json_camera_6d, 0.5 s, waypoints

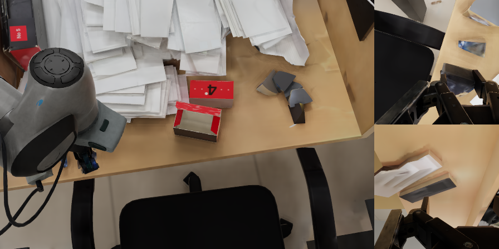R 466 -253 543, -2 -21 98, -99 16 1, 87. L -218 63 841, -14 41 90, -44 -84 31, 40. Camera 861, -5 -31 -95
{"right": {"position": [0.466, -0.253, 0.543], "rotation": [0.157, 0.965, 0.209, -0.987, 0.158, 0.013], "gripper": 0.087}, "left": {"position": [-0.218, 0.063, 0.841], "rotation": [-0.887, 0.353, -0.299, -0.440, -0.843, 0.310], "gripper": 0.040}}

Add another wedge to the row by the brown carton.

{"right": {"position": [0.466, -0.253, 0.543], "rotation": [0.157, 0.965, 0.209, -0.987, 0.158, 0.013], "gripper": 0.088}, "left": {"position": [-0.220, 0.057, 0.860], "rotation": [-0.908, 0.344, -0.239, -0.406, -0.866, 0.293], "gripper": 0.000}}
